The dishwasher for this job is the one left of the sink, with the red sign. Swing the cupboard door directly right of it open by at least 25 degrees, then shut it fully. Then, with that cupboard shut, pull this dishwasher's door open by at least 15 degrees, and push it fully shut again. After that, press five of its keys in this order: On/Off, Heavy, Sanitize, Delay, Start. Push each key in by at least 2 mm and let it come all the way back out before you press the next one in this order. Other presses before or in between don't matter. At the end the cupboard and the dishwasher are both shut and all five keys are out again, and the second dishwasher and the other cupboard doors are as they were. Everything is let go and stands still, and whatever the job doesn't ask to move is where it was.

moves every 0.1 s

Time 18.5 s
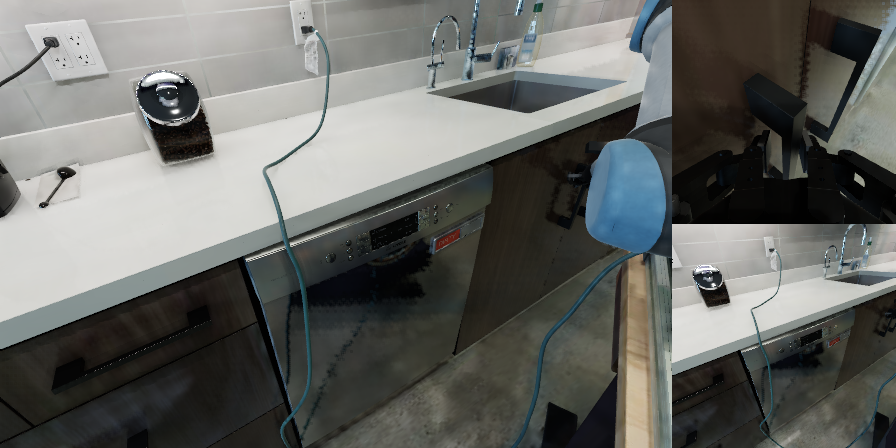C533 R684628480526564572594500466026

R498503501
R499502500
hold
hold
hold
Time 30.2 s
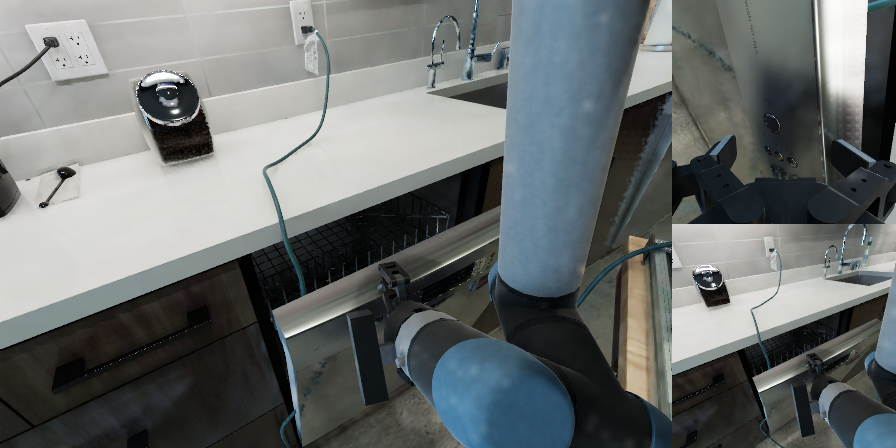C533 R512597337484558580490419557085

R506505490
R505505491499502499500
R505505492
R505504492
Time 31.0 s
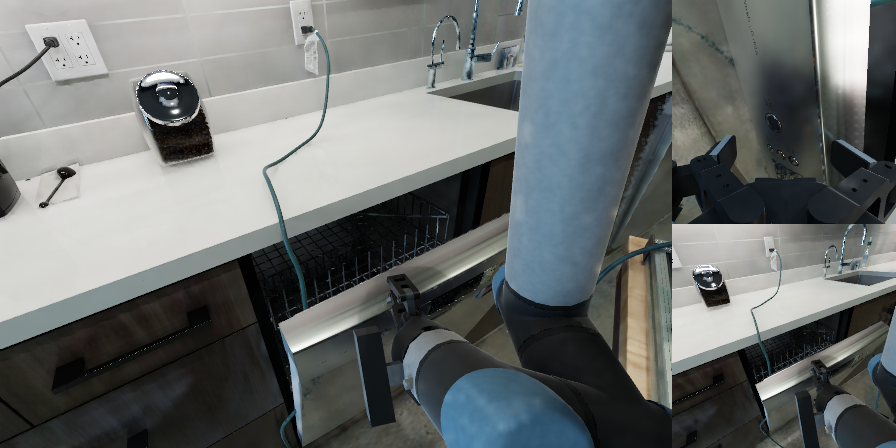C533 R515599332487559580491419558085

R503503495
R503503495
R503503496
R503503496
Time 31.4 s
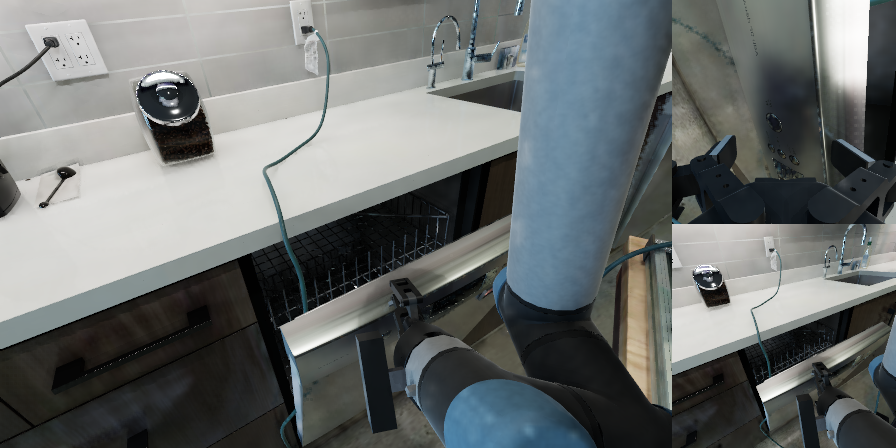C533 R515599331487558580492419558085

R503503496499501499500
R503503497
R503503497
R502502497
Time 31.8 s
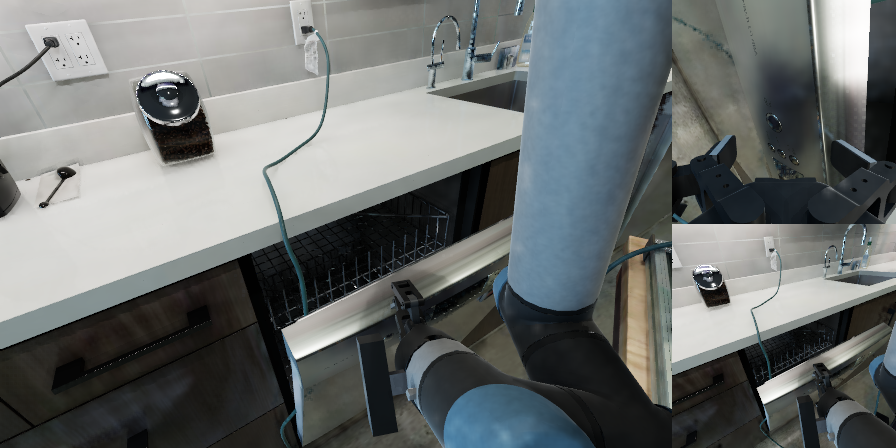C533 R516600330488558580492419558085

R503502496
R503503496
R503503496
R503503497500501499500
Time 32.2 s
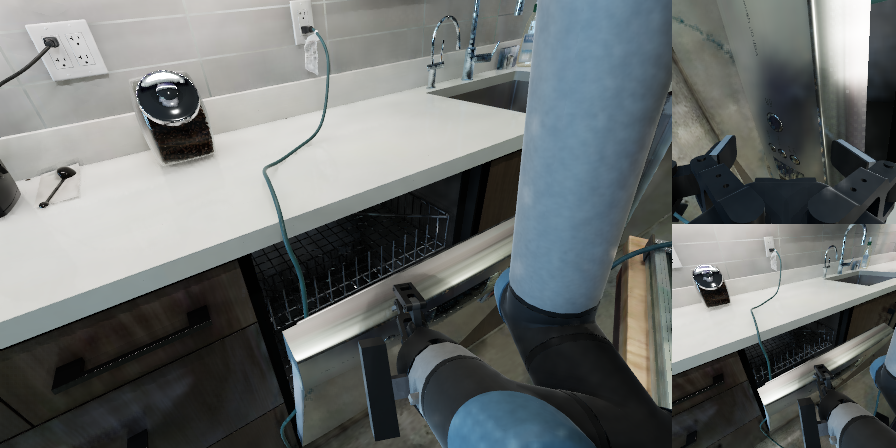C533 R516600330488558580492419558085

R503503497
R503502497
R502501497
R501501498
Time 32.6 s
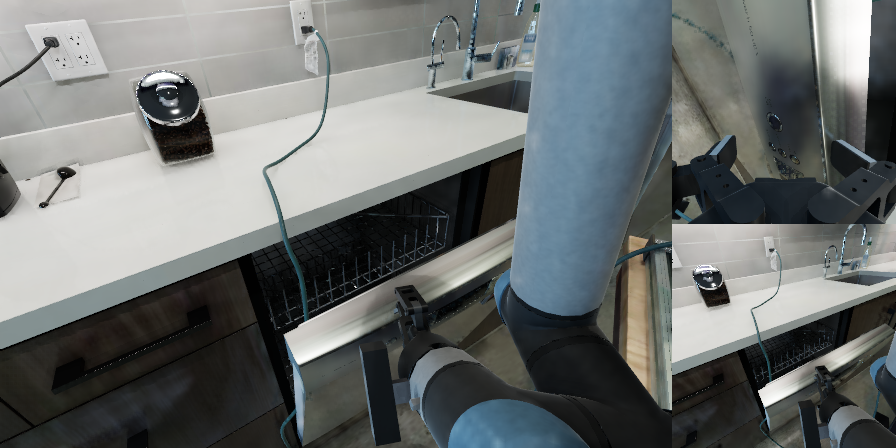C533 R517600329489558581493419558085

R501501499
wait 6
R502497495498500499500
R503492490
R505494486496499499500
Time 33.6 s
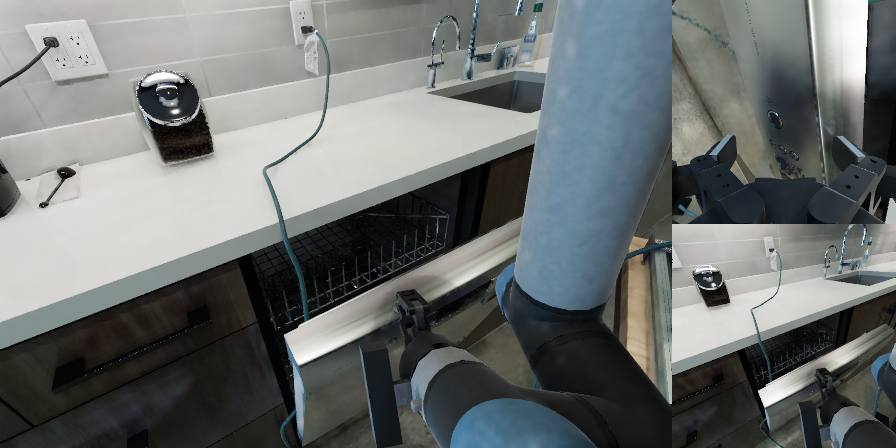C533 R517599327490560580492420559085

R507499485496498500500
R508504487496498500500
R507507489496497500500
R506511492495496499500
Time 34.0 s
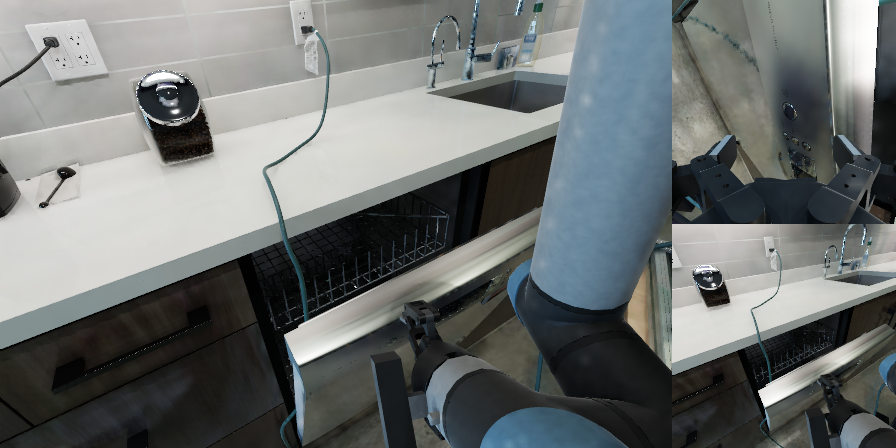C533 R519601322487563576490423563085

R505510494496497499500
R502511498497498499500
R500513501498498499500
R499514502
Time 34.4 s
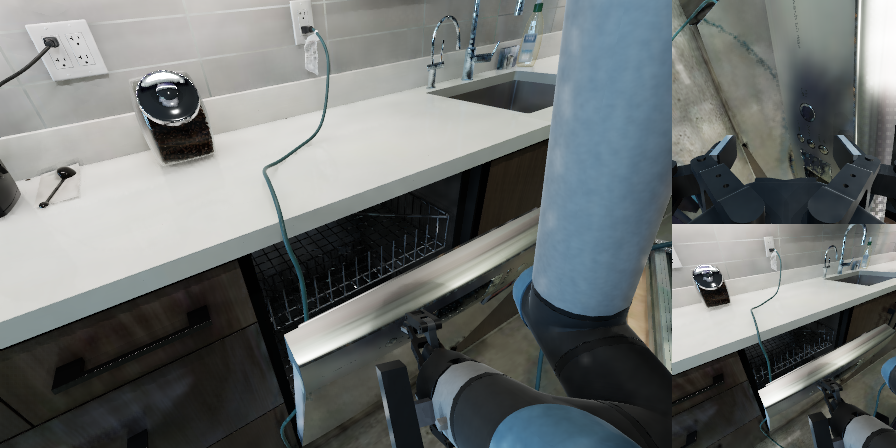C533 R520605322485567573487425565085

R497506506
R495499511500499500500
R493496515
R492496515500498500500
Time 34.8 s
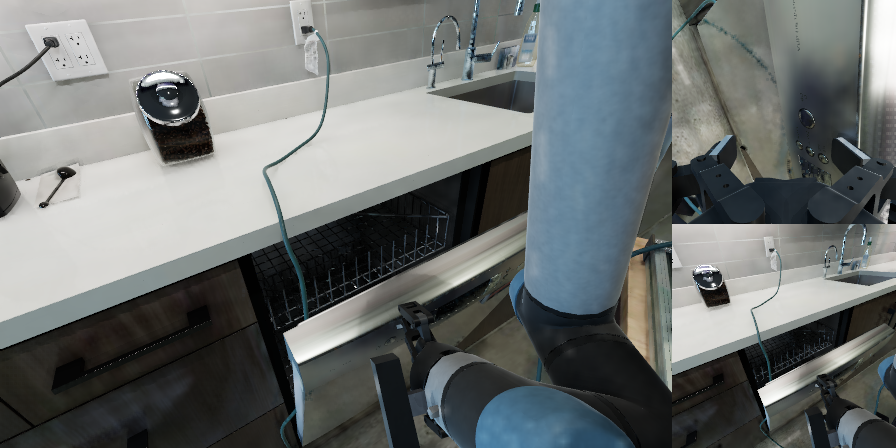C533 R518605325485567573486426565085

R492495515
R492495515500498500500
R493495514
R492495514500498501500
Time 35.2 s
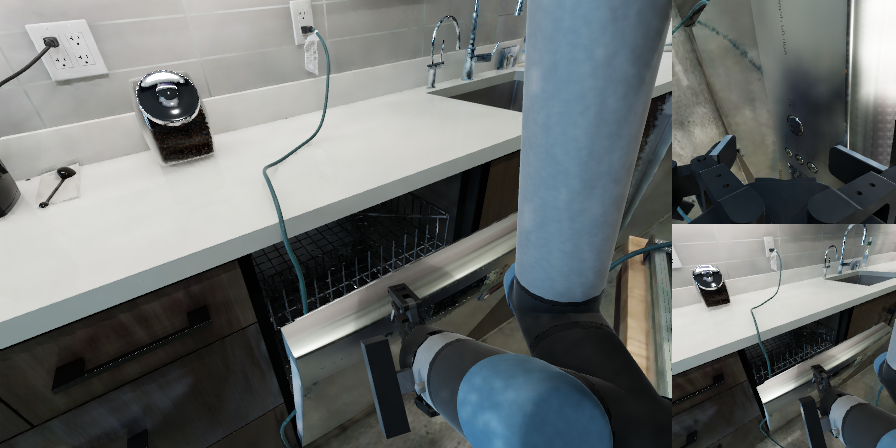C533 R515604330483567573484426565085

R492495515
R492495516501498501500
R492495516501498500500
R493496515501497500500
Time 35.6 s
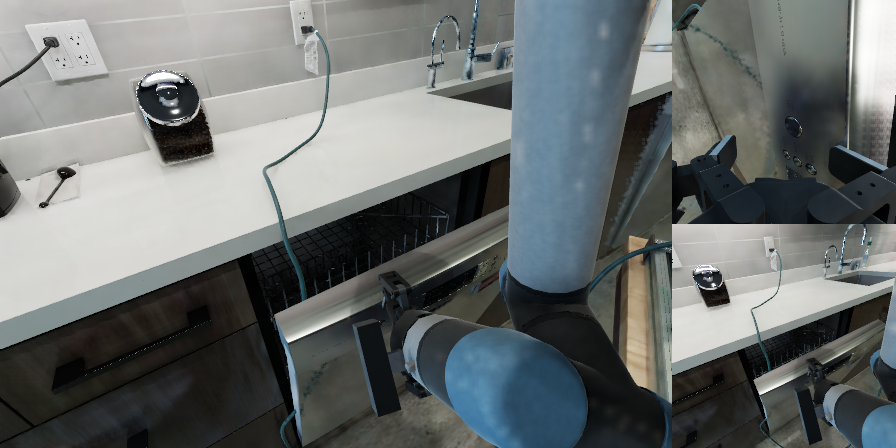C533 R513602334481566573483425564085

R493496516
R495497511
R495497512501499500500
R494498513501498500500
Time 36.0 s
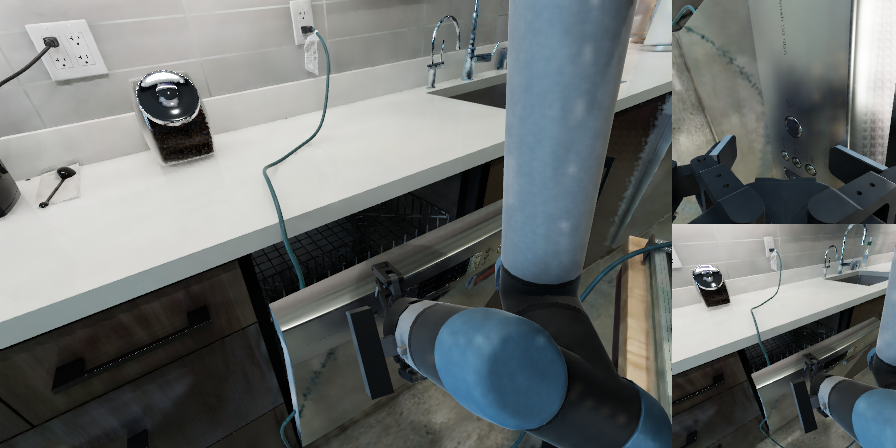C533 R511601338479565573482424563085

R492497516501497501500
R493497516
R493497516501498500500
R493497516501498500500
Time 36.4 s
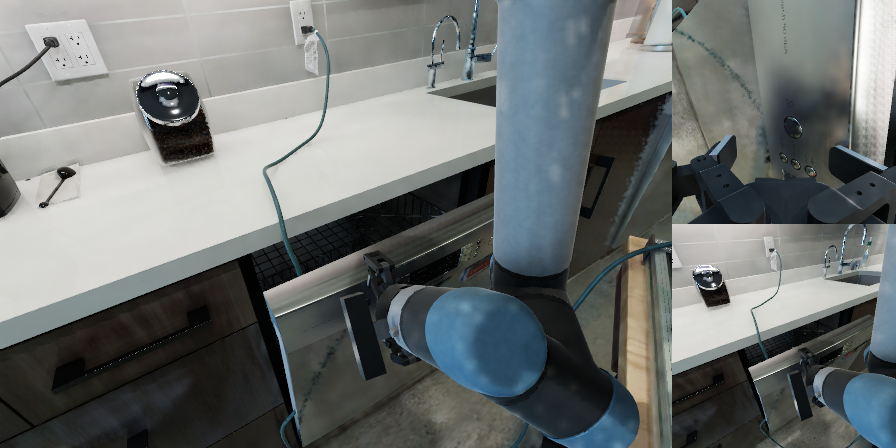C533 R508599344476564573480423561085

R495498512
R495498511501498500500
R494498513
R492497516501498500500
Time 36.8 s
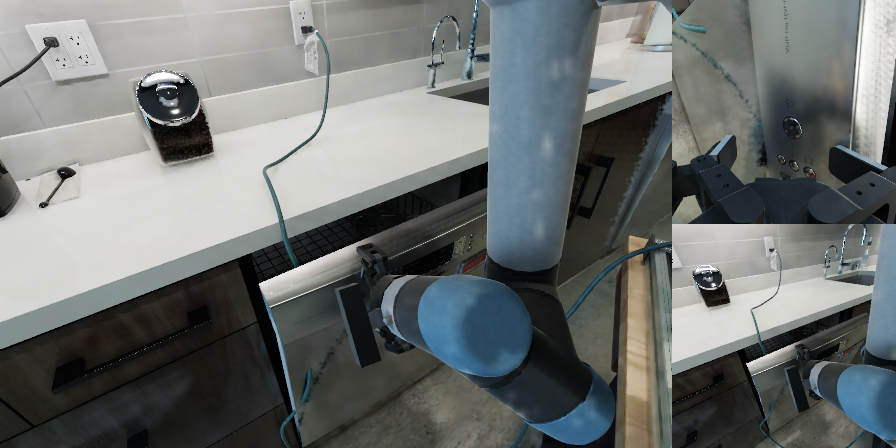C533 R506598348474563573479422559085

R492498516
R493497516501498501500
R493498517501498500500
R495498513
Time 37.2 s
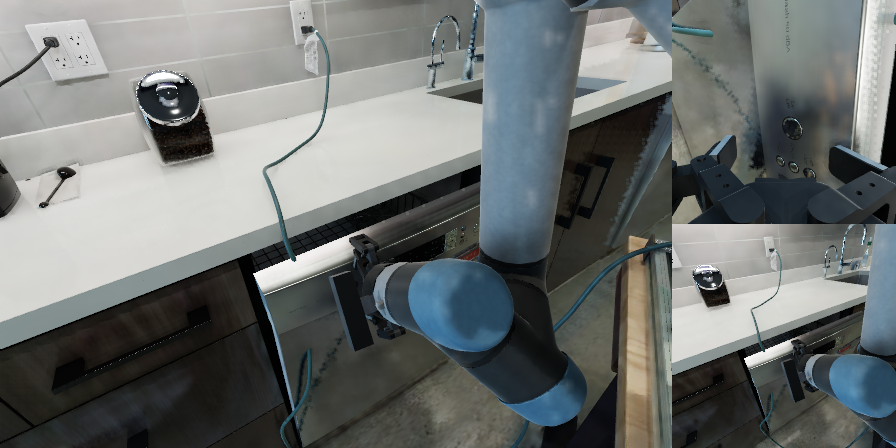C533 R503598354472562573478422558085

R494499513501498500500
R494498513
R492498516501498501500
R493498516501498501500
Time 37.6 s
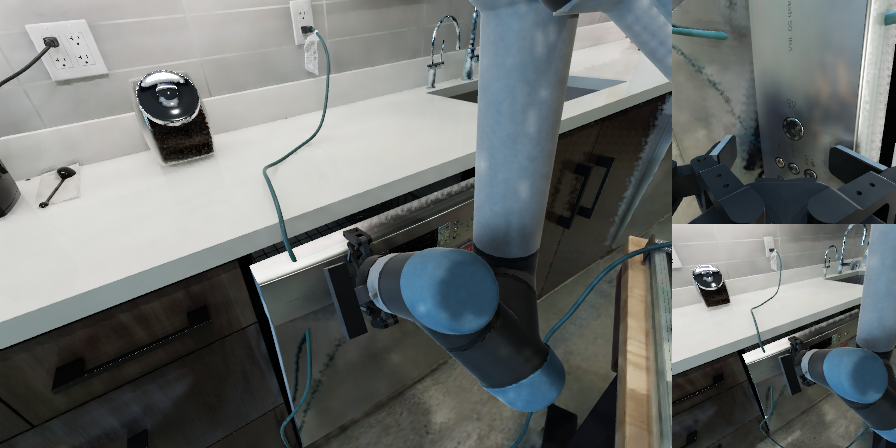C533 R501597358470561573477421557085

R493498515
R494498514501498500500
R495499513
R495499512500498500500
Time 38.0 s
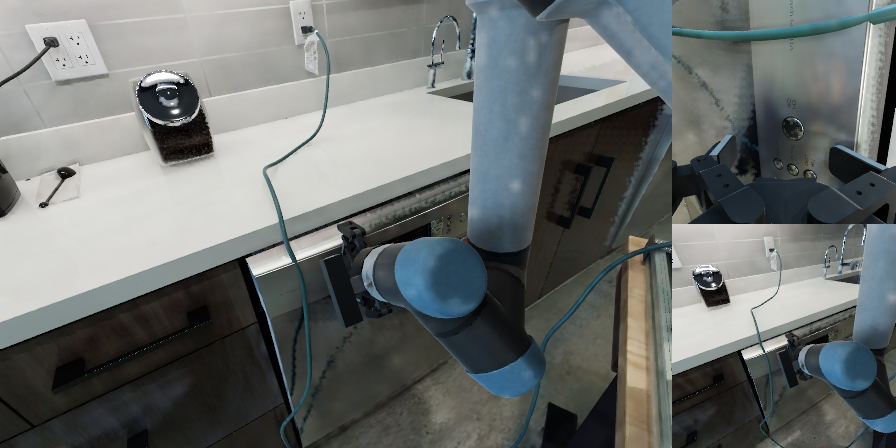C533 R498596362468560573476420555085

R496499511
R496500510501499500500
R496499509
R497499509501499500500
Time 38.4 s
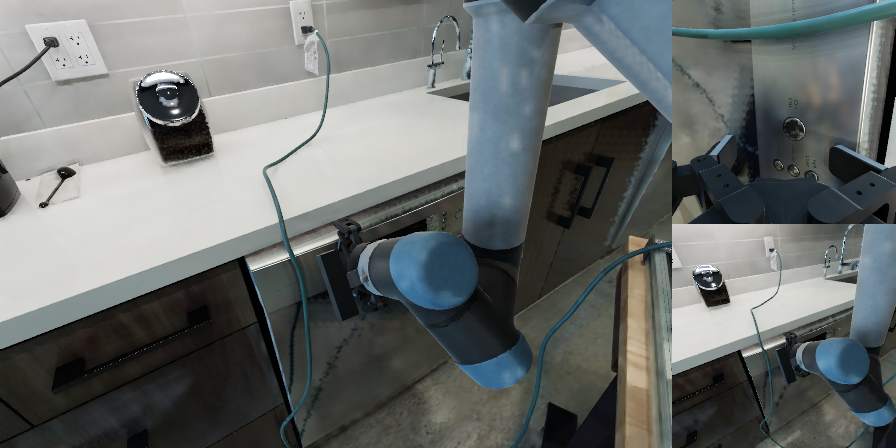C533 R497596365467560573475420554085

R497499508
R498499507
R498500506500499501500
R498500506
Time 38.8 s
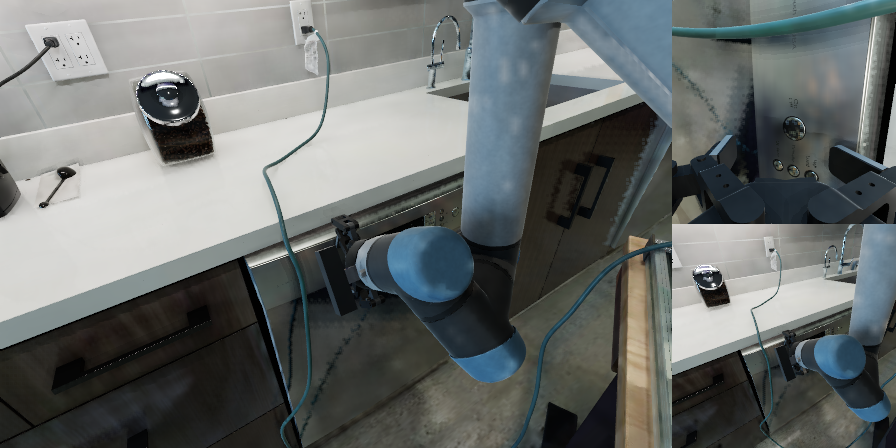C533 R496596367466560573474420554085

R498500506
R499499505
R499499505
R499500505
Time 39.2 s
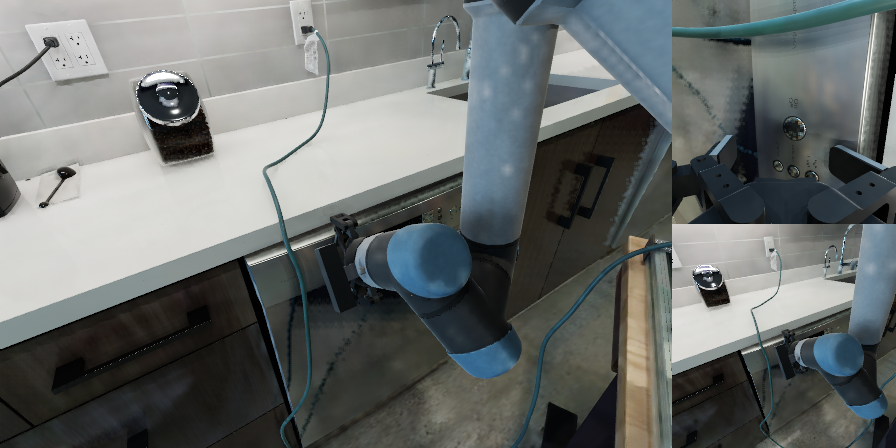C533 R495596368465560572475420554085

R499500505
R499500504501500500500
R499499504
R499499504
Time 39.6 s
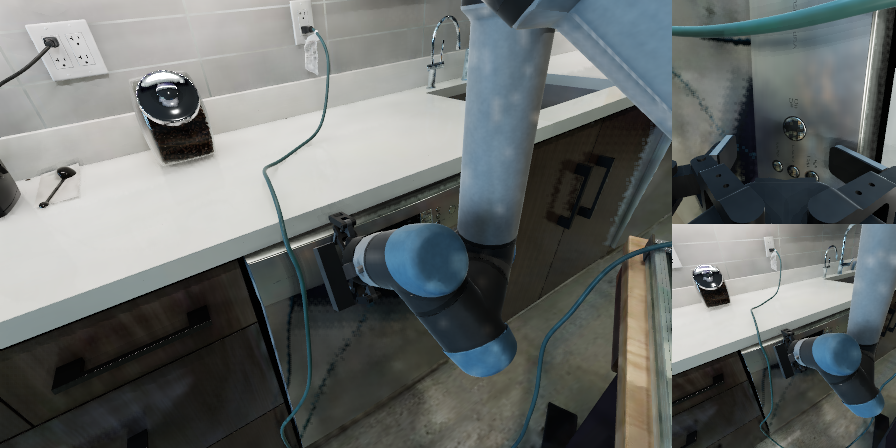C533 R495596369465559573475419553085

R499500504
R499500504500499500500
R499500504
R499500504
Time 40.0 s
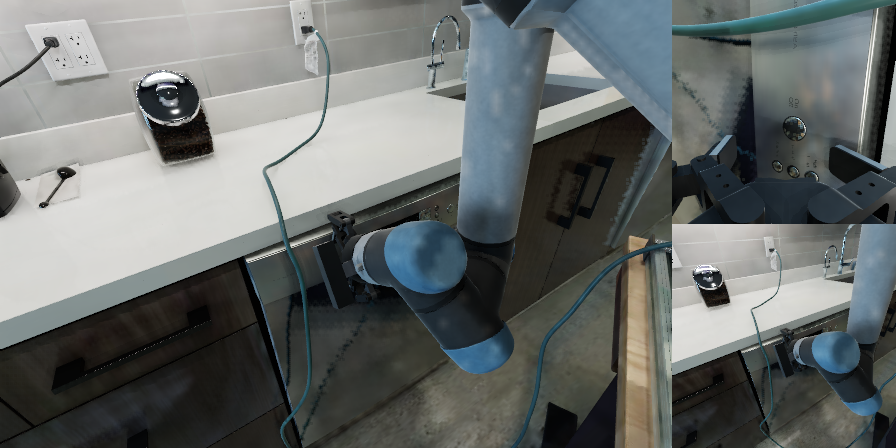C533 R494596370464559572474419553085

R500500504
R500500504
R500500503
hold
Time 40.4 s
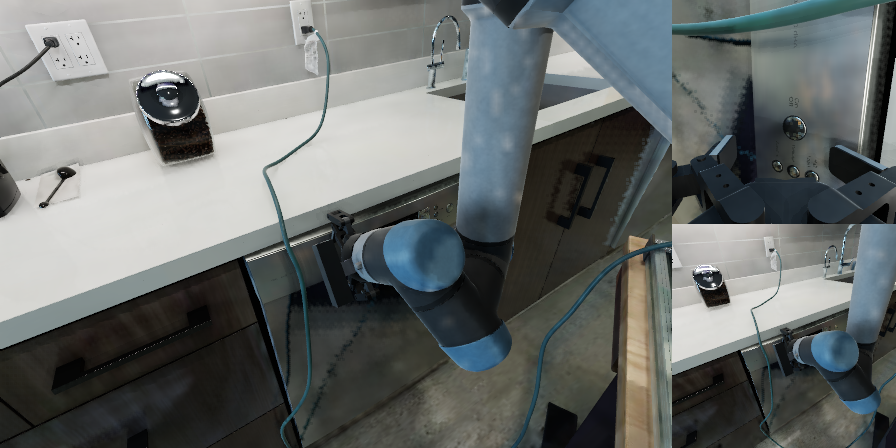C533 R494596371464559572474419553085

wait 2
R503500496
R506500491
R509500486
R510501486
R508501488
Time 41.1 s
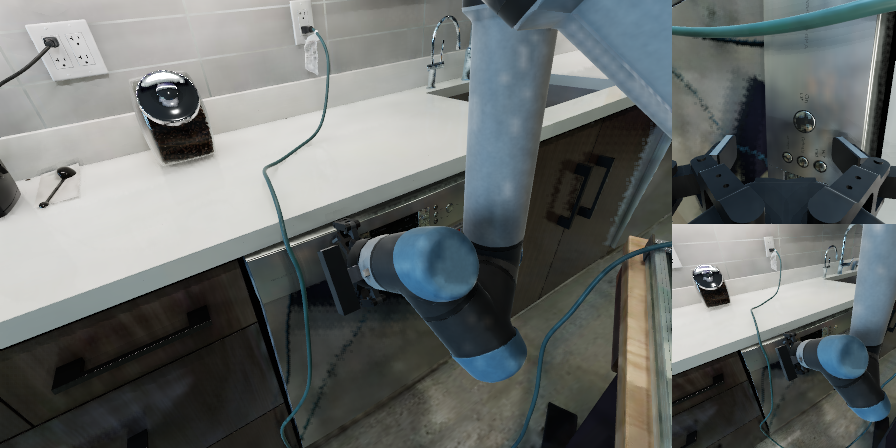C533 R496596367464559572474419553085

R504505489498500499500
R500508488
R498511487497500498500
R497511487
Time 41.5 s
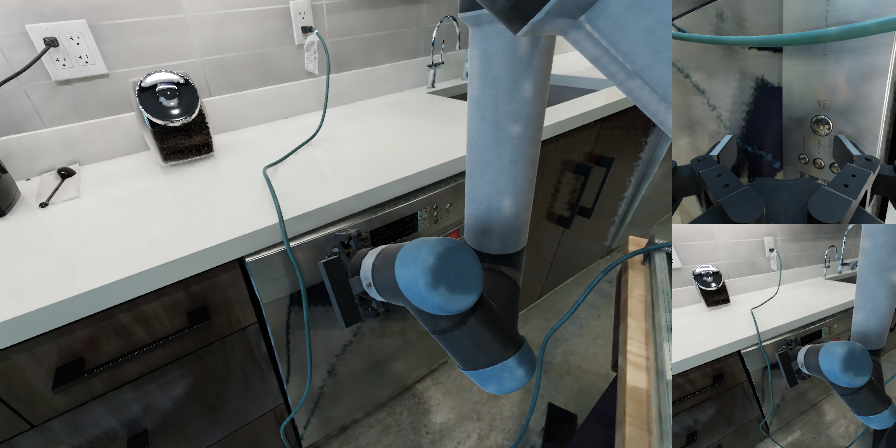C533 R496599363465561571473421555085

R495512491
R493513494
R493513497
R493508503
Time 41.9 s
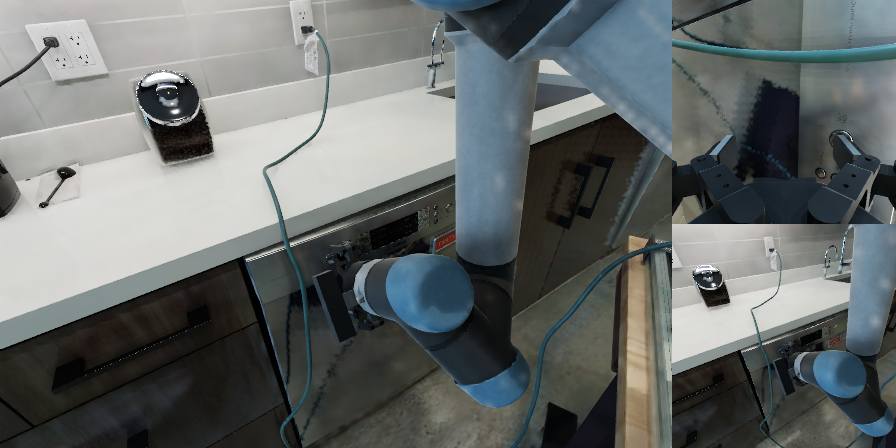C533 R494603361465561571473421555085

R493503509
R494500510
R496500507
R502500498
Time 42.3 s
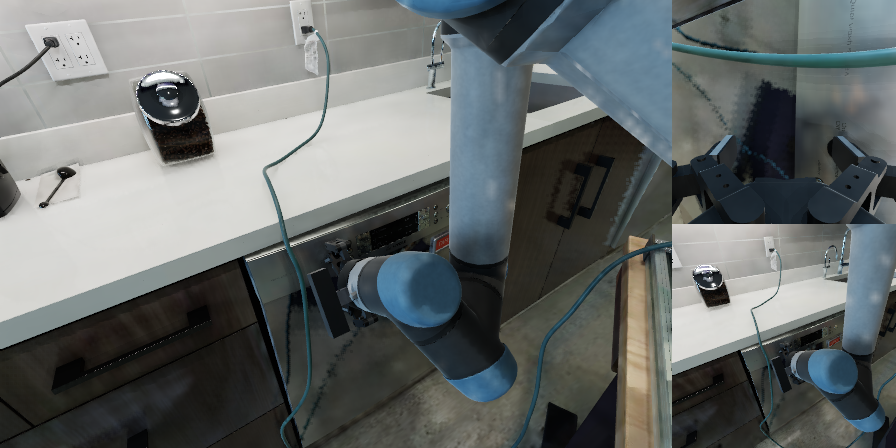C533 R492603363465561571473421555085

R506500491
R506500491
R522487502497499499500
R539474513494498497500
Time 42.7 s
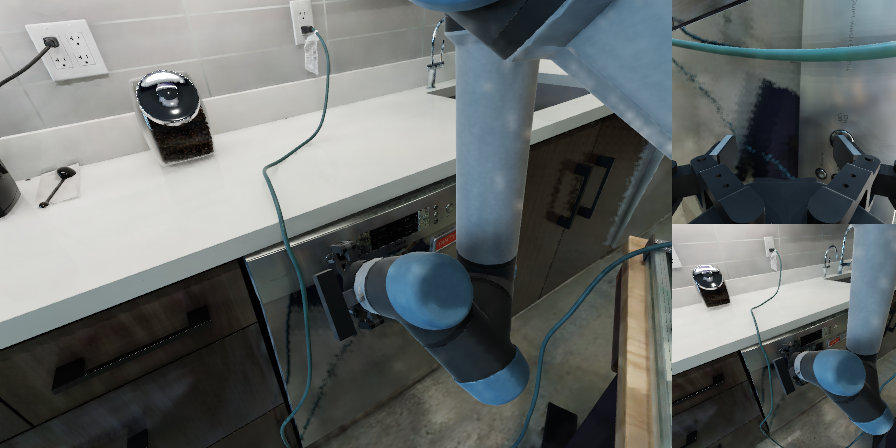C533 R497601362465563569472422556085

R540477515495498497500
R525491512
R514504510
R515505510
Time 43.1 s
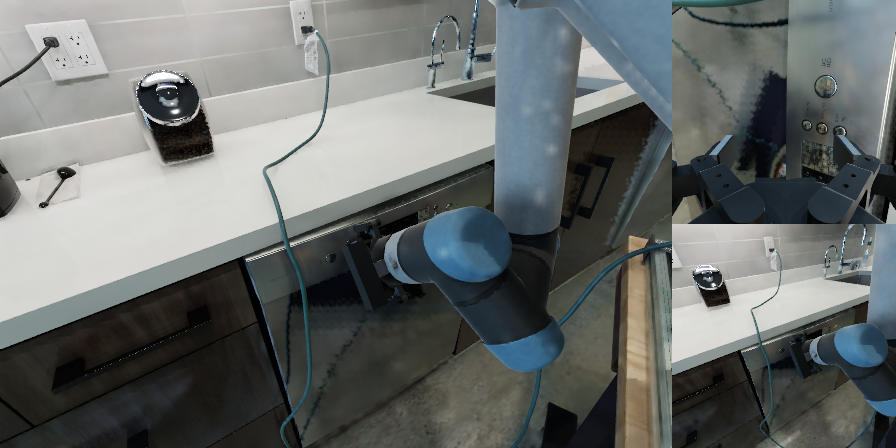C533 R506598367465566567469424558085

R515505510
R515505509
R507503510
R500502511
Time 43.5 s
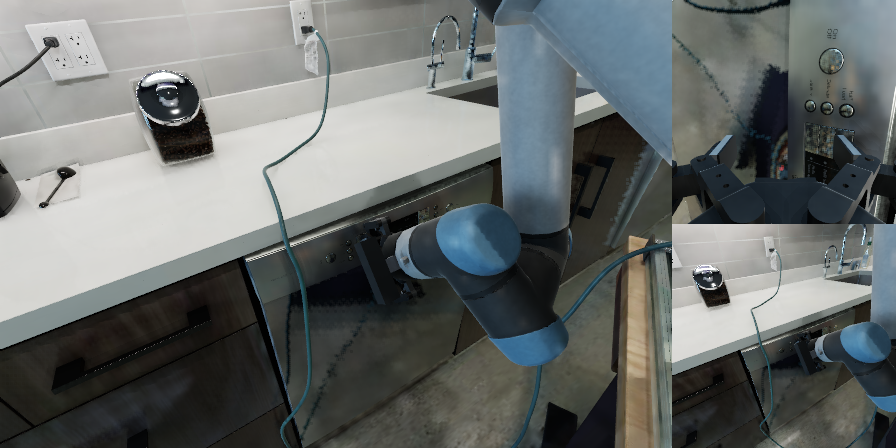C533 R509599370465566567469425558085

R496500509
R498500506
R502499498
R506499492
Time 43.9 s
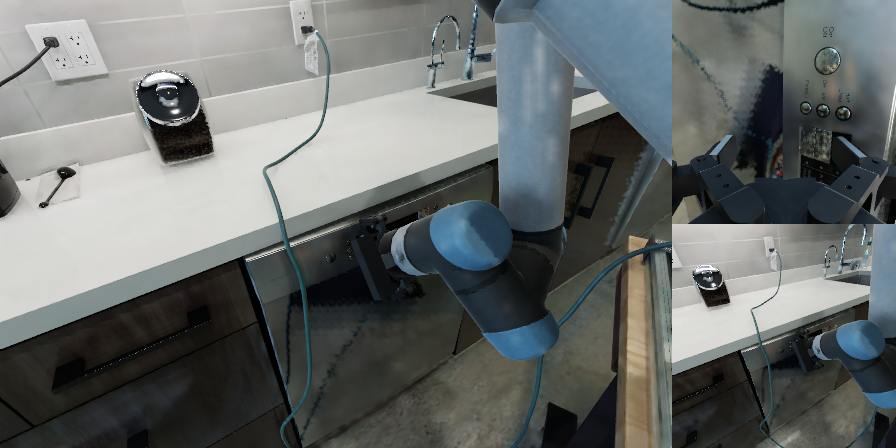C533 R508599372465566567469425558085

R506499491
R500504492
R494509494
R492512492
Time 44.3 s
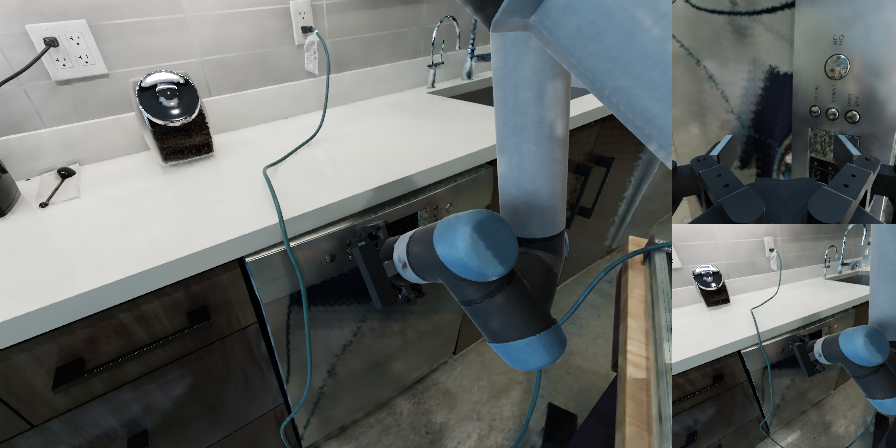C533 R508601368465566567469425558085

R492512492
R491512492499500500500
R491513492
R491513492498500499500
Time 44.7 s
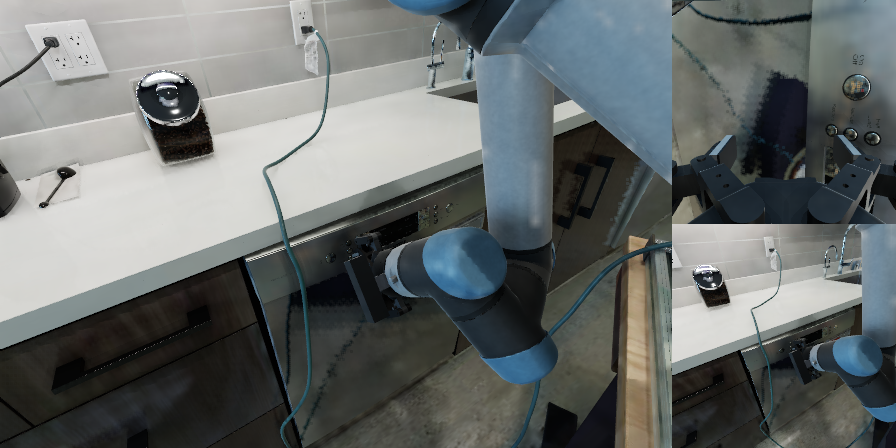C533 R505605366465566566469425559085

R492512492
R492507500
R493503508
R495500510
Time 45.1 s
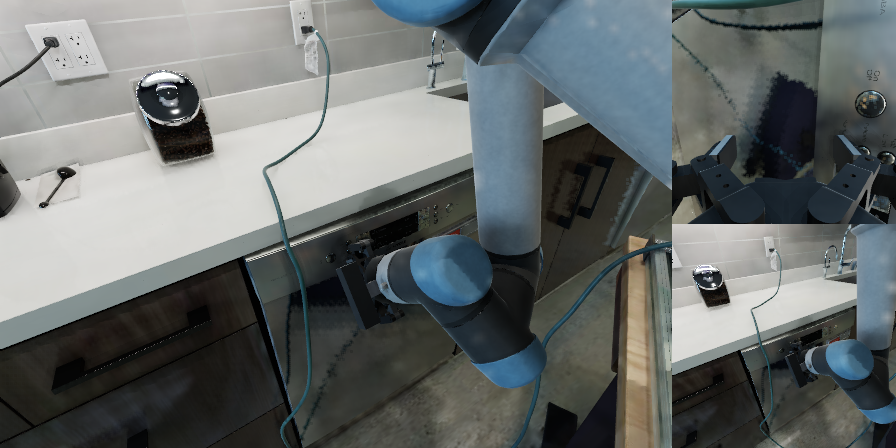C533 R503607365466567566469426559085

R497500507
R502499497
R505499491
R505499491
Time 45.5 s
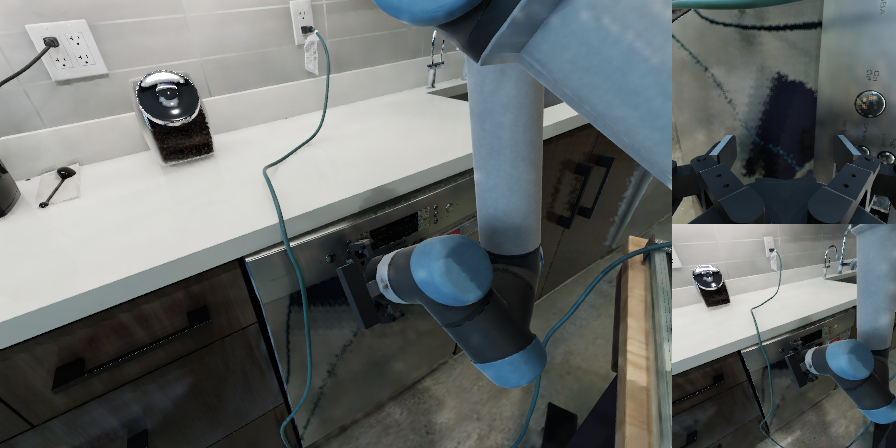C533 R503607365466567566469426559085

R517488486497500499500
R529477480495500497500
R546465480493500496500
R551463489493501496500
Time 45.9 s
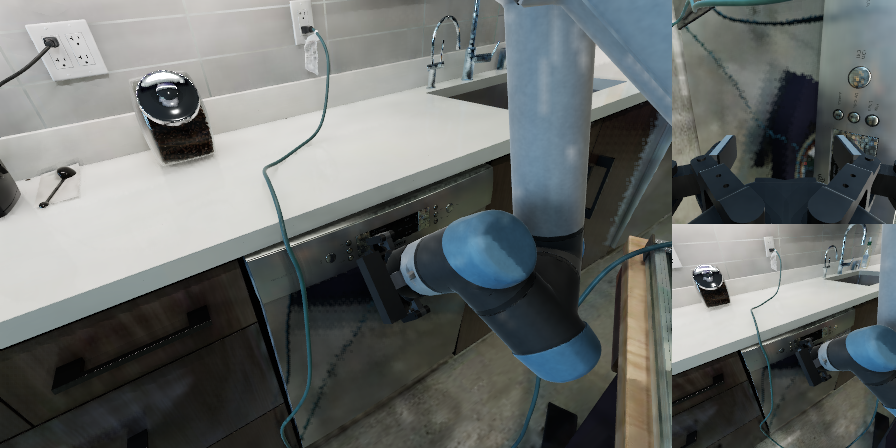C533 R513599359468572562466431564085

R536475497495501498500
R516488499
hold
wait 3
R504502504
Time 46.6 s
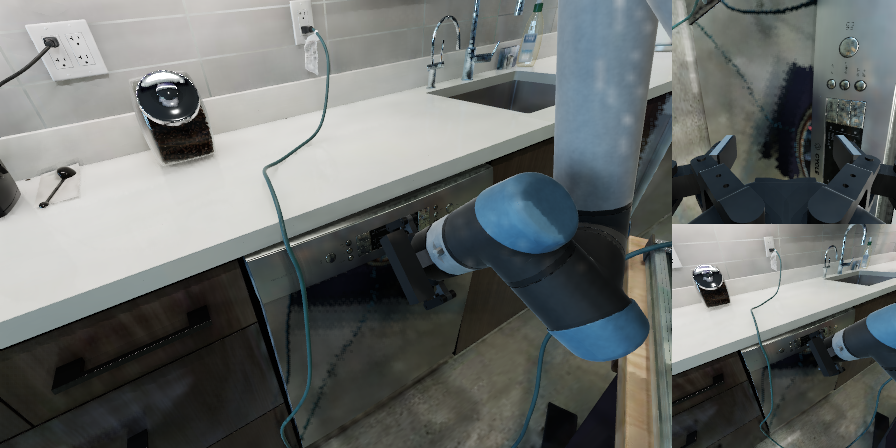C533 R520595359469574560466433566085

R514506515499500499500
R527511529497501498500
R541514540496501497500
R549515544496502497500
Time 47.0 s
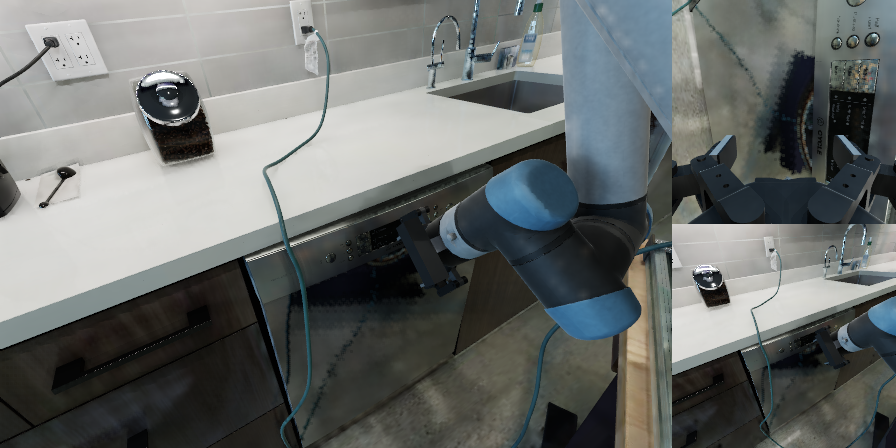C533 R530598369471577557465436568085

R554513543497502498500
R554509539
R550505532
R540502524500501501500
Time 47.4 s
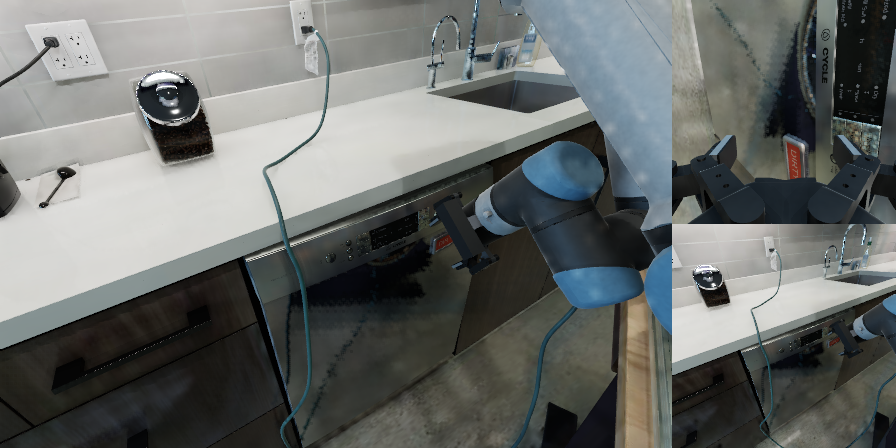C533 R548601383473578556466438570085

R526501514
R512501506
R503501501
hold
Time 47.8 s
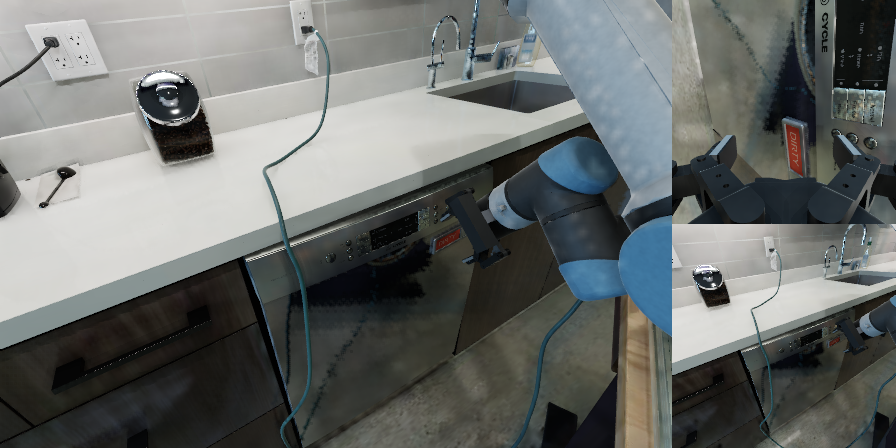C533 R553601385473578557467437570085

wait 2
R498501505502497501500
R497503511503495501500
R496504516504493502500
R497503512503495501500
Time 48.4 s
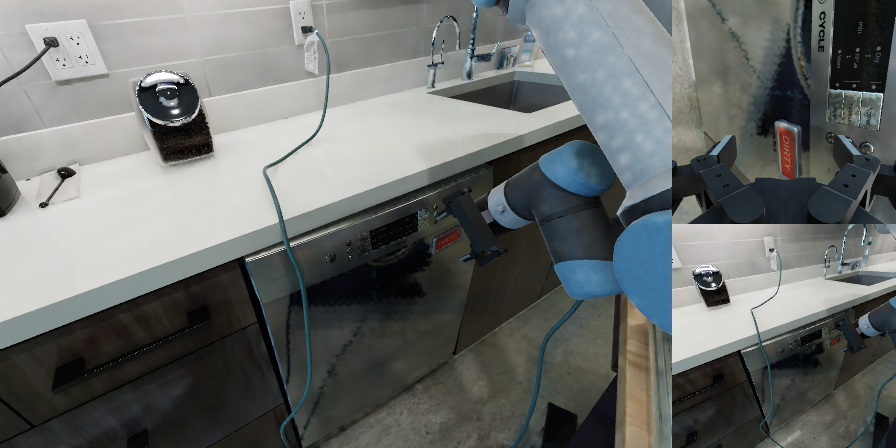C533 R552602389468576557464434566085

R496502511
R494501511
R494500511
R496499507
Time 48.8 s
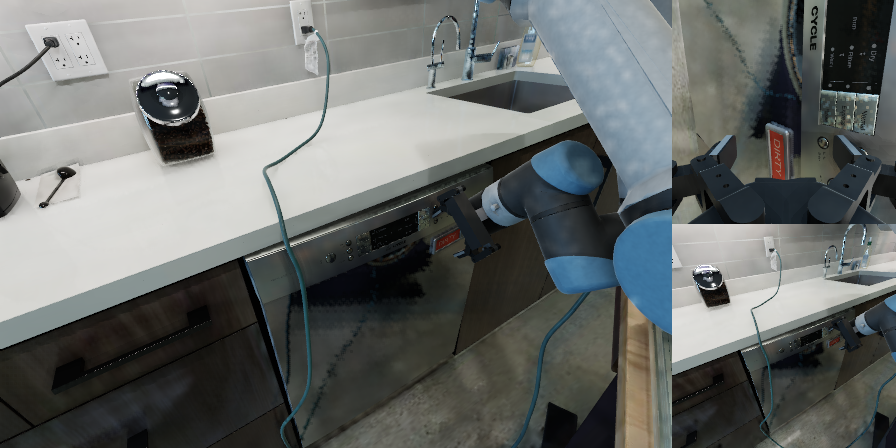C533 R550602392468575558463434565085

R501499498
R505499492
R505500491
R508500498
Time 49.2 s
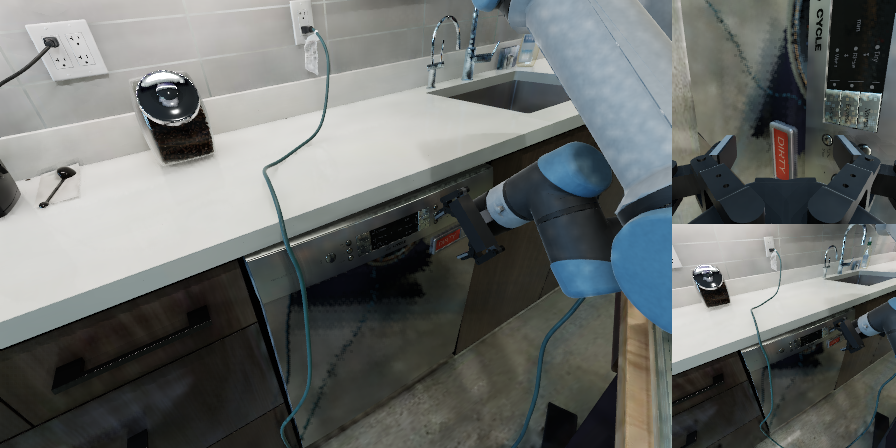C533 R551602390467575558463434565085

R511500505
R515500508
R515500508
R515500507499499500500
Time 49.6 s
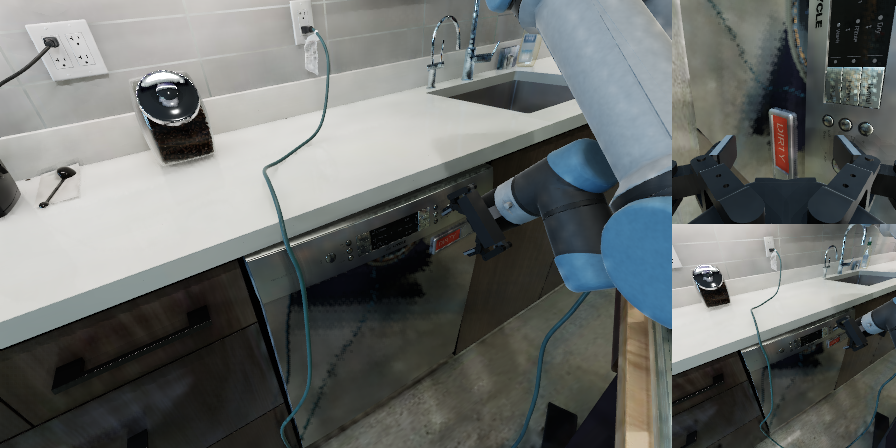C533 R556602393467575558463434565085

R515500507
R515500507
R509500505
R502500507
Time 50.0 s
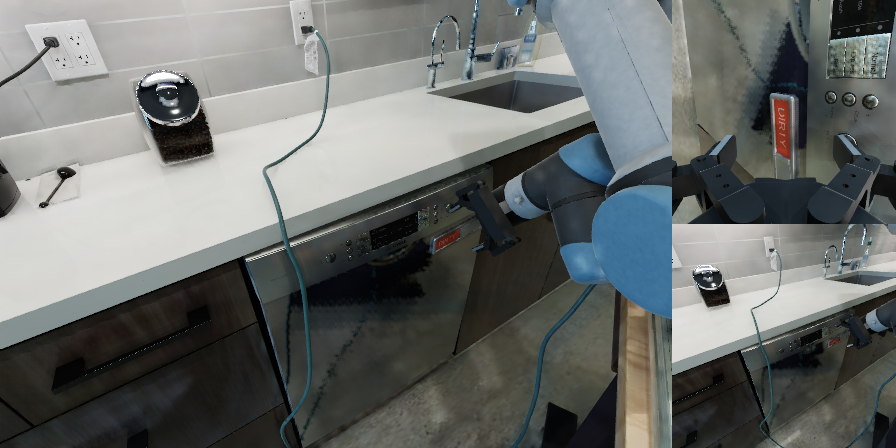C533 R560602395467575557462434565085

R494500510
R495499510
R496499507
R502500497
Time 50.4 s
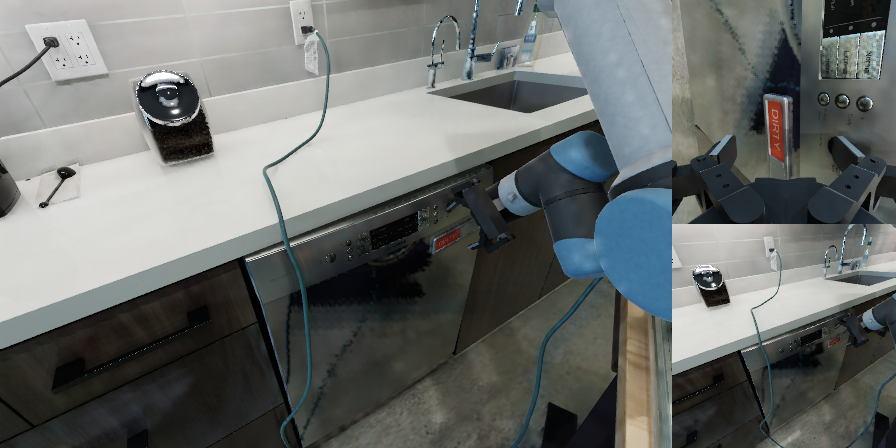C533 R559602398467575557462434565085

R505500492
R506500490
R506485487495504497500
R506470482489509494500
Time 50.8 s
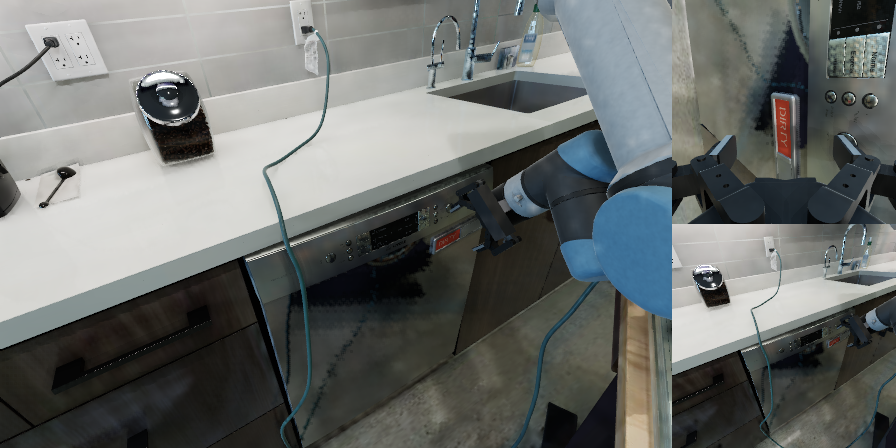C533 R561602395468576556462435566085

R508454476485514492500
R507454478485514493500
R505467484490509496500
R504468485490507497500
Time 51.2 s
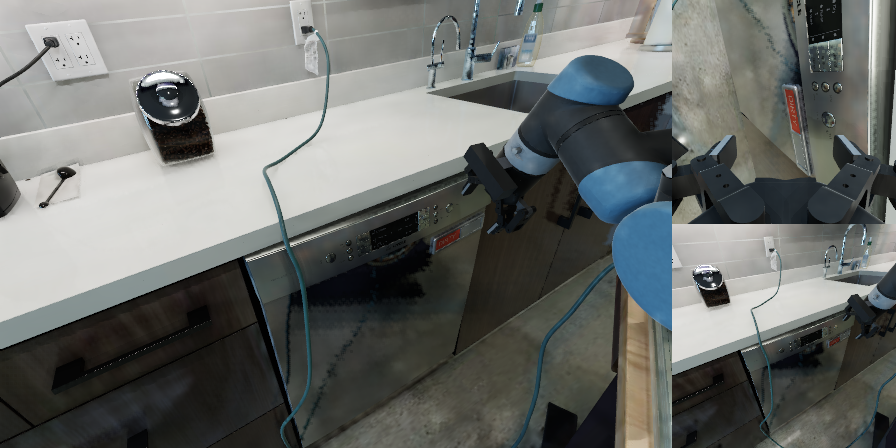C533 R563587387483588545469452582085

R503479489494504498500
R505464485490507496500
R504479490494505497500
R502482494496503498500
